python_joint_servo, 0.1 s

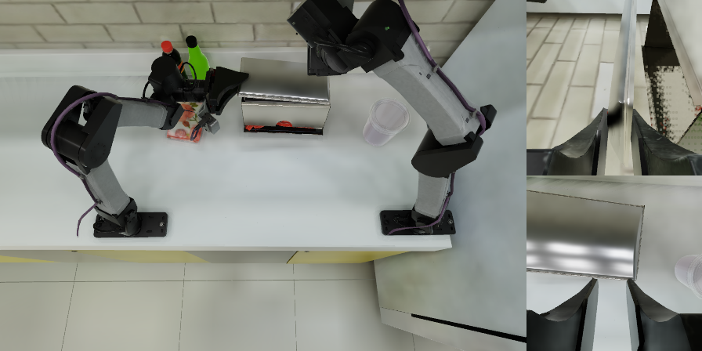R joints 57 115 142 -87 37 43, 296 -101 320, 72 1 -69, 4 -100 2, 26. L joints -26 106 47 61 67 86, 335 76 204, -6 -100 2, -3 -2 -100, 19. Camera -158 25 878, 33 0 -94, -1 -100 -1
right.servo_j([0.990, 2.003, 2.479, -1.516, 0.639, 0.759])
right.gripper.move(0.026)
left.servo_j([-0.457, 1.851, 0.829, 1.071, 1.178, 1.499])
left.gripper.move(0.019)

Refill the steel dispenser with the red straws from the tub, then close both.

left.servo_j([-0.469, 1.880, 0.856, 1.085, 1.158, 1.514])
left.gripper.move(0.000)
